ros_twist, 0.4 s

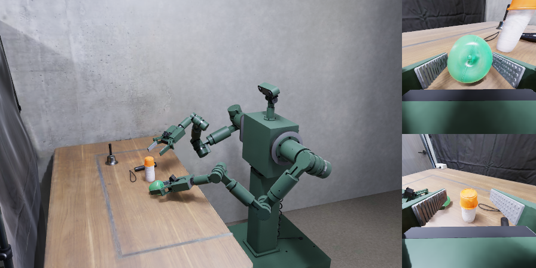R 696 -109 156, 81 46 -36, 49 -87 0, 84. L 737 55 27, 72 -61 -34, -65 -76 0, 82. Base. Camera 1088 1632 906, -33 -88 -34, -93 36 0

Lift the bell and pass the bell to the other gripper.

right_twist: {linear: {x: 0.000, y: 0.000, z: 0.000}, angular: {x: 0.00, y: 0.00, z: 0.00}}
right_gripper: {position: 0.085}
left_twist: {linear: {x: -0.015, y: 0.014, z: 0.018}, angular: {x: 0.00, y: 0.00, z: 0.00}}
left_gripper: {position: 0.084}
cmd_vel: {linear: {x: 0.000, y: 0.000}, angular: {z: 0.000}}
